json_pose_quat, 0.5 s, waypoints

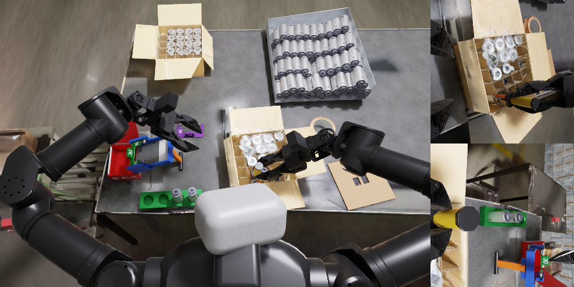R 354 -94 182, -11 77 -62, 99 14 0, 22. L 443 100 245, -10 -74 -67, -99 14 -1, 55. Camera -38 29 1153, 46 2 -89, 1 -100 -1
{"right": {"position": [0.354, -0.094, 0.182], "rotation": [0.329, -0.590, -0.680, -0.284], "gripper": 0.022}, "left": {"position": [0.443, 0.100, 0.245], "rotation": [0.305, 0.599, -0.689, 0.270], "gripper": 0.055}}

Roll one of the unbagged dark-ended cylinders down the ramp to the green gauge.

{"right": {"position": [0.351, -0.099, 0.157], "rotation": [0.329, -0.595, -0.681, -0.271], "gripper": 0.000}, "left": {"gripper": 0.056}}
